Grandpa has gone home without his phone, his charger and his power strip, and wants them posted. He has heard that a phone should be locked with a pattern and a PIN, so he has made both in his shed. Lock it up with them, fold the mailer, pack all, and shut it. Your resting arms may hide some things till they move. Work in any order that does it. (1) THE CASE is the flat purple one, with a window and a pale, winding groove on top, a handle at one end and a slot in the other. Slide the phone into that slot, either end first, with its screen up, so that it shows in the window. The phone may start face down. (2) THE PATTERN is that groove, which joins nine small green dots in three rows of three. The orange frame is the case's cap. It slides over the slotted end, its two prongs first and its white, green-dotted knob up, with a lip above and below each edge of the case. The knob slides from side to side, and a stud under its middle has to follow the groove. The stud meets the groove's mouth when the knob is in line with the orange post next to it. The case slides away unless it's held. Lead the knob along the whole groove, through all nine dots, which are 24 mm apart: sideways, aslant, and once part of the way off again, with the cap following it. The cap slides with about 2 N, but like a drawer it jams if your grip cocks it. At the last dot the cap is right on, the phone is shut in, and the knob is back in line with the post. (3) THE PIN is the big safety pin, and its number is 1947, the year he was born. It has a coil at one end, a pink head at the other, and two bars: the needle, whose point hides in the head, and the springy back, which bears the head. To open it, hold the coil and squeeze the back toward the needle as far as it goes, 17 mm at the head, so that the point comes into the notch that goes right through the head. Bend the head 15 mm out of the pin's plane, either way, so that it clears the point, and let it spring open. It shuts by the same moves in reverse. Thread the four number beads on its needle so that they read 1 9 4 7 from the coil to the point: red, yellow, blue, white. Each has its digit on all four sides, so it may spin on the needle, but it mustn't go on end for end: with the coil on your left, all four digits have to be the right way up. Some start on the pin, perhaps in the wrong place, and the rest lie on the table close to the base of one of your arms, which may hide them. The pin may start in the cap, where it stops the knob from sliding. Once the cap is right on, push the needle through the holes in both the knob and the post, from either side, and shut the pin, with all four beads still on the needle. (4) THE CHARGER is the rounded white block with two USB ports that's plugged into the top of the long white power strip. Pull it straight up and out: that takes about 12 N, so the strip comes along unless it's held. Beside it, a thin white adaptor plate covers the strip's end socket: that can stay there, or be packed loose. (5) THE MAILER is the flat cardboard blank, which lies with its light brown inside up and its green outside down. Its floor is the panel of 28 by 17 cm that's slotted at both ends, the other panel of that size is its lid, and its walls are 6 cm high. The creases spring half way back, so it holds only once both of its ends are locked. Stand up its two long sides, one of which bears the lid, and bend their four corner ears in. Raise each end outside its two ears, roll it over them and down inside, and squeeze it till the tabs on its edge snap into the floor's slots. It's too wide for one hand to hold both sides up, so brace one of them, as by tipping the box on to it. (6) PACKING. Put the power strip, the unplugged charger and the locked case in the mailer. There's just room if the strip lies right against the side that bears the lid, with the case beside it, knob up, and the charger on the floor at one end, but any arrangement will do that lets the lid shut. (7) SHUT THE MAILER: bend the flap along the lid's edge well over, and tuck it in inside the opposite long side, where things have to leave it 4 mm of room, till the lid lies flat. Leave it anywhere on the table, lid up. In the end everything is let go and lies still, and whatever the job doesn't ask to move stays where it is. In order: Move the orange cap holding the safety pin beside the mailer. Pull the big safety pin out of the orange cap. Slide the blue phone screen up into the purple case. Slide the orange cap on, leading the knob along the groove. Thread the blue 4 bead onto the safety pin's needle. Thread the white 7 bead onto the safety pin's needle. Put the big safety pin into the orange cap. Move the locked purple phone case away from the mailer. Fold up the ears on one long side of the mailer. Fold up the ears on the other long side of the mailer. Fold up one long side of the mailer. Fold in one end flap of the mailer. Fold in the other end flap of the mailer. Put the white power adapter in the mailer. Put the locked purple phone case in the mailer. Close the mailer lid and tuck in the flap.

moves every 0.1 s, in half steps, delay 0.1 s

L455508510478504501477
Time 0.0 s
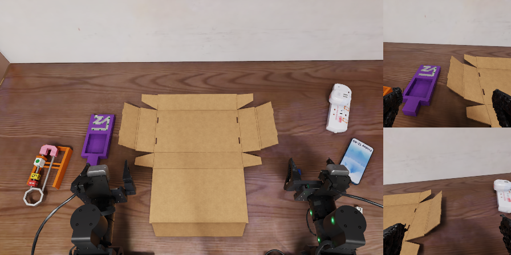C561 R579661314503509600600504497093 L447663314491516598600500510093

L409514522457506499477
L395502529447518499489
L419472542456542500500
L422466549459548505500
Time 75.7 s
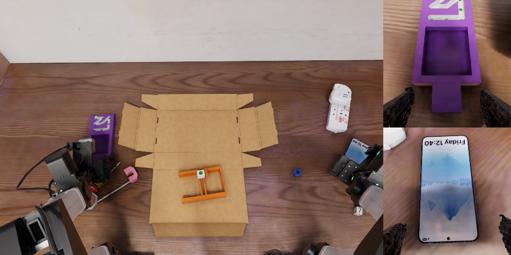C561 R629697318540576552580499440092 L426698331497569572600498506068

R494528499 L497518500
R494528499 L496518501
R494530499495502504500 L496520501
R494532499495502504500 L497522500
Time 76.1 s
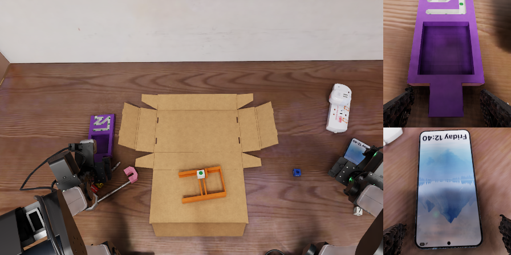C561 R629700319540576552580500440092 L426701332497569572600498506068

R494530499494500502500 L497520500
R493526498494500502500 L497514500
R493520498494500502500 L497508500
R493516498 L497502500
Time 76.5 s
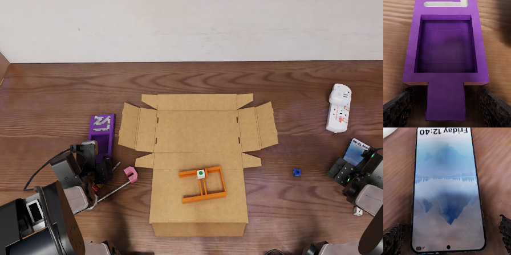C561 R629702319540576552579500439092 L426703332497570571600498506068

R494514499
R494514499 L497502500
R494514499 L497502500
R494512499 L497502500
R494512499 L496502498
R496510501 L496502498
R496508501 L496502501
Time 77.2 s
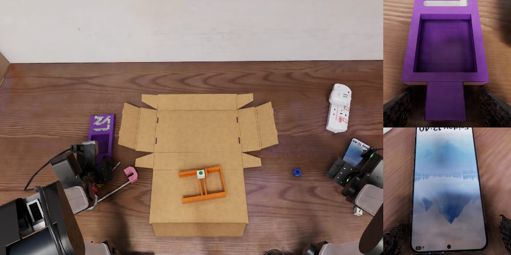C561 R629703319539577551580499439092 L426703332497570571600498507068

R496508501
R497506500
R497506500
R497508500
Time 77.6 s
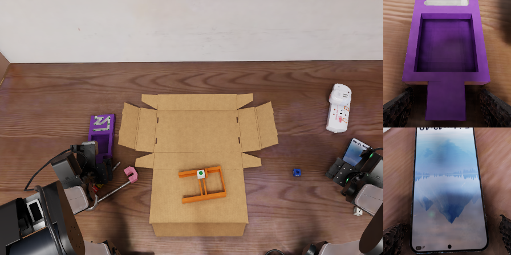C561 R629703319539577551580499440092 L426703332496570571600498507068

R497508500
R497506500
R497506500
R497506500
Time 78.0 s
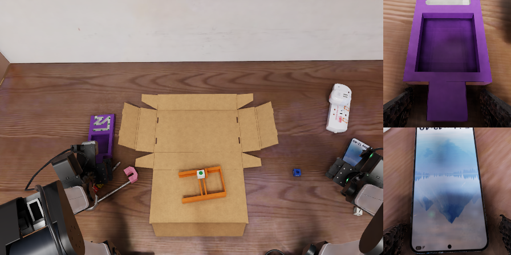C561 R629703319539577551580499440092 L426703332495570571600499508068

R497506500
R497506500
R497506500
R497506500
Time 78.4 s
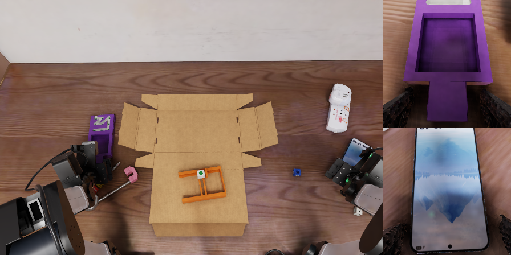C561 R629703319539577550580499440092 L426703332495570571600499508068

hold
hold
hold
R500502500500500500460 L500498500500500500460
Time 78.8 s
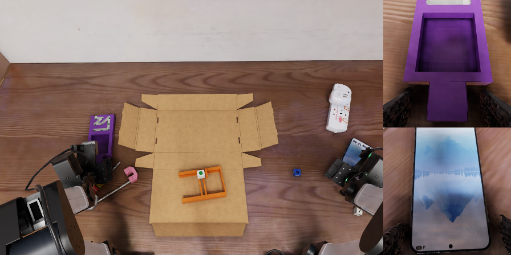C561 R629703319539577550579499439092 L426703332495570571600499508068

R500504500500500500460 L500498500500500500460
R502504499498500501460 L500498500500500500460
R500504497498500501460 L500498500500500500467
R500504497498500501460 L500498500500500500467
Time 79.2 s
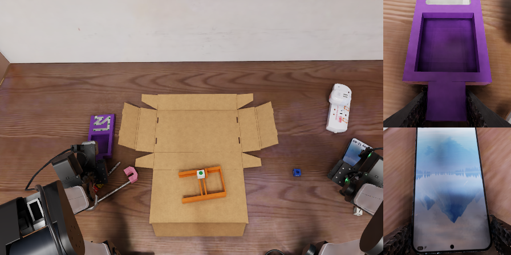C561 R628703319539577550580499439075 L426703332495570571600499508034

R500504497 L500498500500500500467
R506482505502500499490 L499476506504502502490
R512460513506500495490 L497452512507502502490
R515422517508500494490 L495414516510502503490
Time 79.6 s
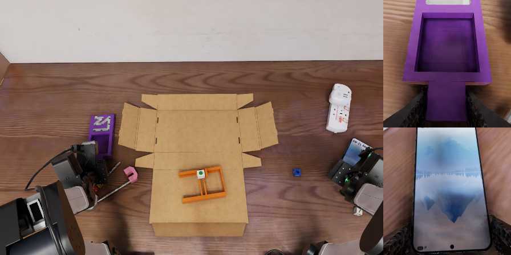C561 R628703319539577550579499439075 L426703330496571570600498508034

R518386521511500492490 L492380526514502505490
R510352535516490488490 L498352538519514506490
R505326548521480485490 L505334551523526508490
R469354562524452485490 L530368558522554506490
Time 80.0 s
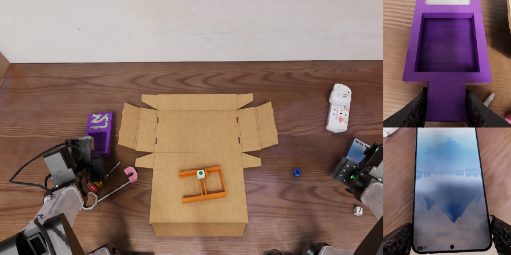C561 R627691317536581547580499440075 L427689330498574567600497506034

R431394572522428486490 L551406560522576506490
R398436574516408491490 L568444557520592503490
R387450572514400495490 L578464552516598501490
R387444575518396494490 L580464553520602500490
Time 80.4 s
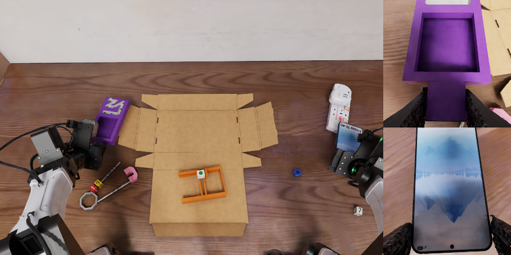C561 R614685324517579558596500472075 L435683336524574563595494470034

R383444578520396493490 L578456557524604500490
R380450573521394495490 L581454557529606499490
R379452571520394497490 L580456558532606496490
R380450570520394497490 L578458557532604494490
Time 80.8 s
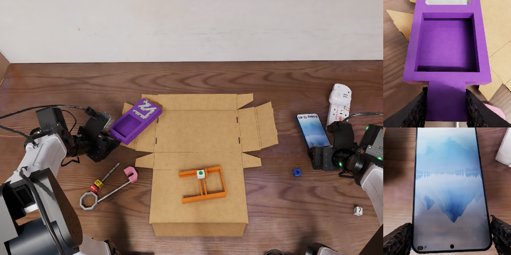C561 R596684333485580558598503521075 L447683341553574540570488430034

R379450568524394500490 L576462556534602492490
R378448567526396501490 L572478559537600490490
R378450564525396504490 L571494560536598489490
R378450564526396506490 L555538549533576488490
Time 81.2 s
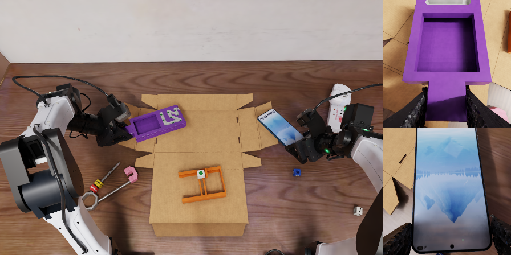C561 R577684340458581541575506566075 L458683347569572508526486405034

R379452566528396507490 L538576539532554486490
R380454563527398510490 L515578521525530490490
R380456563529398513490 L505566516519516491490
R392490556529412516490 L503540510514508495490
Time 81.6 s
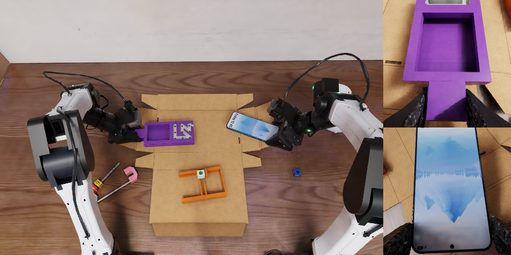C561 R559683347442580512533510594075 L461697351570571500504495400034

R404524552529424516490 L502534499505504496490
R434552531522450516490 L501536494500504497490
R455564520518472514490 L500538493499502498490
R469542515516486515490 L502528493
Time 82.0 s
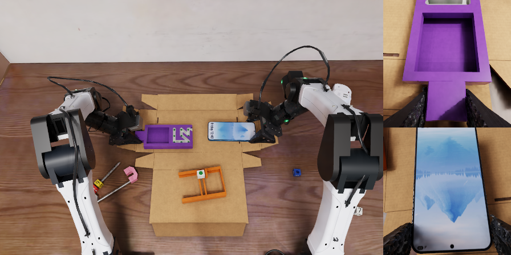C561 R548695353439579500503502600075 L461701351569572500502498400034

R471526501506492515490 L502522493
R472506496503494515490 L501522492
R473492497503496515490 L500520493
R479482498503496515490 L501520492
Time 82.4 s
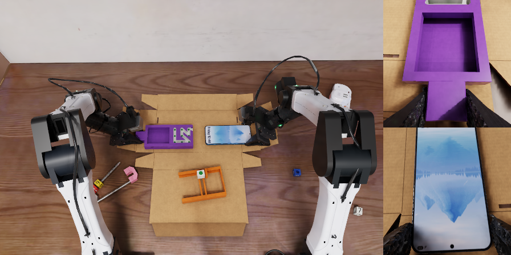C561 R546701354439579500501501600075 L461702351570572501502499400034

R482480499503498515490 L500520493
R483480500503498515490 L500520493
R483480500503498515490 L500520493
R481478501503498515490 L500520493
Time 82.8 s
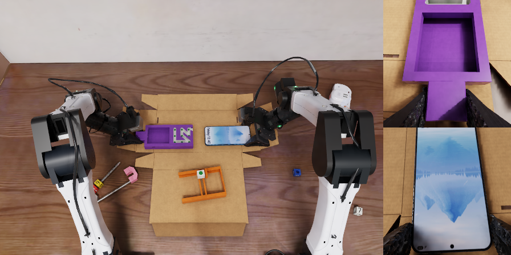C561 R546701353439579500501501600075 L461702351570572501502499400034

R481478501503498515490 L500520493
R481478501503498515490 L500518493
R481478501503498515490 L497516492
R481478501503498515490 L497512492
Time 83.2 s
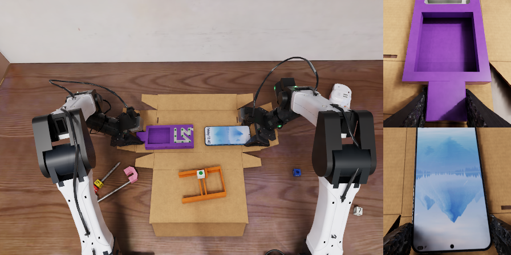C561 R546701353438579500501501600075 L461703351571571501502498400034

R483480500502498513490 L497512492
R487482499503498510490 L497512492
R493486500503498508490 L497512492
R496488501 L497512492
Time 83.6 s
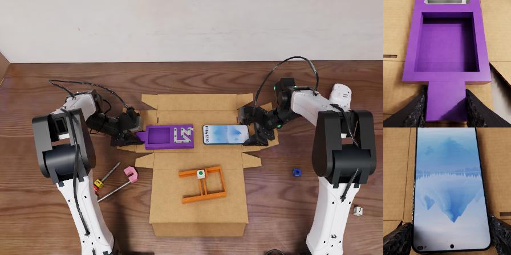C561 R545700353435576500501501600075 L461703351571571501502498400034

R496488501 L497512492
R496490501 L497512492
R497490502 L497512492
R498490501 L497512492
R498490501 L497512492
R497490502 L497512492
R497490502 L497512492
R498490501 L497512492
R498490501 L497512492
R497490502 L497512492
R488494501 L497512492
R480500503503498500490 L497512492
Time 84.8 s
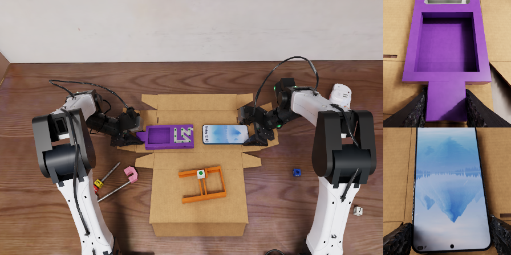C561 R544700354435576500501500600075 L461703351571571501502498400034

R476502500 L497512492
R477504499 L497512492
R483506500496500498490 L497512492
R486506501 L497512492
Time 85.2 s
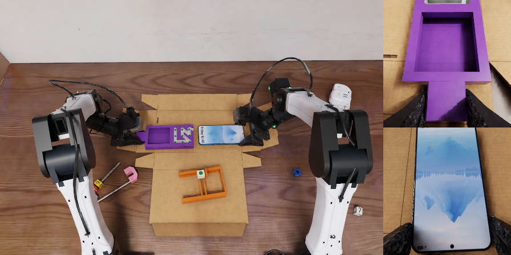C561 R540700354434575500498498600075 L461703351571571501502498400034

R487508502 L497512492
R486510505 L497512492
R492510506 L497512492
R496508505 L497512492
